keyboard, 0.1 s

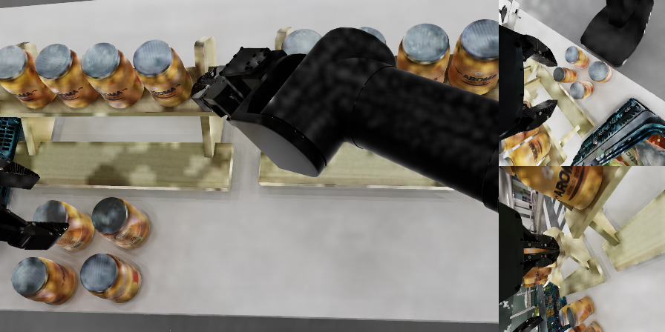R -200 701 403, -56 69 46, -63 0 -78, 0. L -421 697 235, 27 94 21, -60 -1 80, 84. Camera 853, -18 92 36, 98 19 0

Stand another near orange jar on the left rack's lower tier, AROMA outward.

L> d5 f8 s11
